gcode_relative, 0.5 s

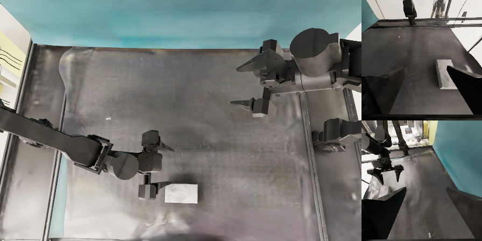R 74 -129 288, 16 76 -63, 98 -21 0, 86. L -101 40 108, 1 -82 -57, -100 0 -1, 86. Camera -170 -4 791, 29 2 -96, 2 -100 -2

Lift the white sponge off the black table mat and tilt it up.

T2 G91 G1 X74.5 Y18.2 Z45.3 A-21.2 B0.0 C-0.1 S85.9
